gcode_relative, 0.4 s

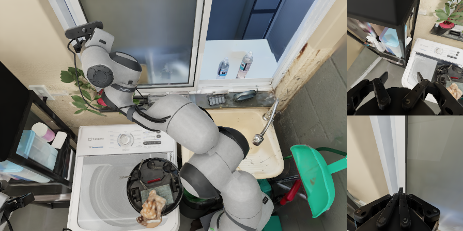R 809 -15 801, 93 4 -37, 5 -100 1, 0. L 348 390 591, 46 0 -89, 0 -100 0, 88. Camera 51 -84 1406, 45 -17 -88, -35 -93 0

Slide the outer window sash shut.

T1 G91 G1 X40.1 Y17.5 Z-20.1 A0.3 B-1.8 C0.6 S0.0
